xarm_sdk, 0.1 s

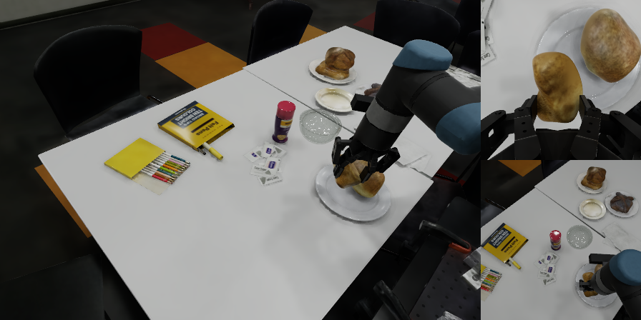R 467 17 106, 6 7 -100, -66 -75 -9, 49. Camera 253 530 608, 54 -46 -71, -59 -81 7
arm.set_servo_cartesian([467.3, 17.3, 105.8, -174.7, 0.1, -41.3])
arm.set_gripper_position(495)

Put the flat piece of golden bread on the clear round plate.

arm.set_servo_cartesian([469.0, 16.3, 100.5, -174.7, 0.1, -41.2])
arm.set_gripper_position(394)
